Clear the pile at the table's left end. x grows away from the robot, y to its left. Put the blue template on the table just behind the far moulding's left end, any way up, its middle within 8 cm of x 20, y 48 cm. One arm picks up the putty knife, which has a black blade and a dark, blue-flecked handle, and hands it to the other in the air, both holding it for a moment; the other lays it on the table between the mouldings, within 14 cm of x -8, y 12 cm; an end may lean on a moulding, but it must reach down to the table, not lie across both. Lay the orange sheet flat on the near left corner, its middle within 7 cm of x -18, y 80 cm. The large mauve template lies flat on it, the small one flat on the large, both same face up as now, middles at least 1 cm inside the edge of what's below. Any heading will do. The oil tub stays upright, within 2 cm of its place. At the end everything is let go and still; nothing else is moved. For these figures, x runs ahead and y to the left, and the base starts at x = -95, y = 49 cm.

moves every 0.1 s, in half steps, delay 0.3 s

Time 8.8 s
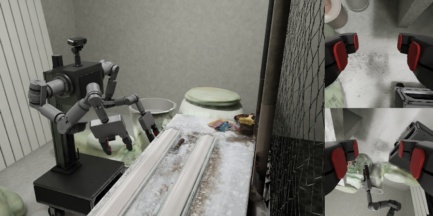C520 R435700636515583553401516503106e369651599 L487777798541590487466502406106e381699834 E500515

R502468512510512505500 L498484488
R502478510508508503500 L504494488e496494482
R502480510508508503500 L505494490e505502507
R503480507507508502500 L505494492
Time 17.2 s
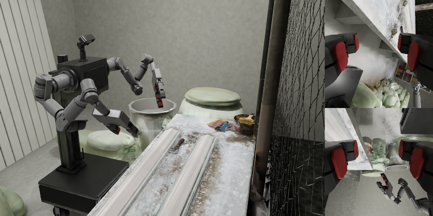C520 R446681643525571566406500535106e372646594 L497683793521559422509419442106e434672876 E508552

B518510498
B519510498
B519510498
B519510498
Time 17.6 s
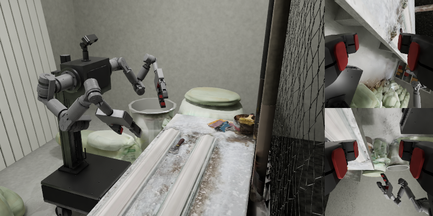C520 R451681643525571566407500536106e377646594 L503683793520559422509419442106e440672876 E508552

B518510498
B518510498
B518510498
B518509498
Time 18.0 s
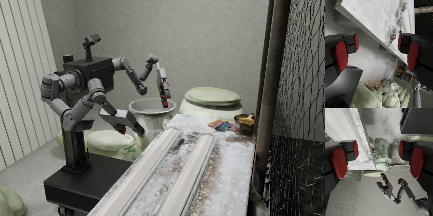C520 R456681643526571566407500536106e381646595 L508683793520559422509419442106e446672876 E508552

B518509498
B518509498
B518510498
B518510498
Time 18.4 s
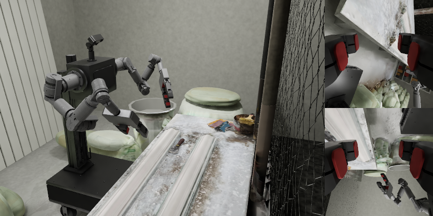C520 R460681643526571566407500536106e385646595 L512683793520559421509419442106e450672876 E508552

B518510498
B518510498
B518510499
B518510498
